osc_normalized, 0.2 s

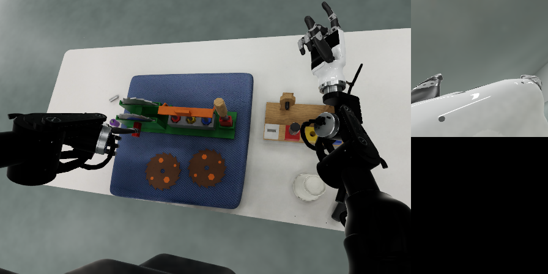R 637 -220 274, 59 40 70, 80 -35 -48, 96, tips -34 81 226, -22 195 195, -40 120 159, -60 125 150, -80 130 142. L 368 234 133, 47 -30 -83, 0 94 -34, 45, tips 36 112 226, 30 175 207, 41 123 159, 61 128 151, 82 135 145. Camera 228 -136 745, 22 23 -95, 14 -97 -20

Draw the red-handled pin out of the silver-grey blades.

[0.000, 0.000, 0.000, 0.000, 0.000, 0.000, -1.00, 0.000, 0.000, 0.000, 0.000, 0.000, 0.000, 0.000, 0.000, 0.000, 0.000, 0.000, 0.000, 0.000, 0.000, 0.000, 0.023, -0.014, -0.036, -0.003, 0.002, 0.006, 0.09, 0.000, 0.000, 0.000, 0.000, 0.000, 0.000, 0.000, 0.000, 0.000, 0.000, 0.000, 0.000, 0.000, 0.000, 0.000]
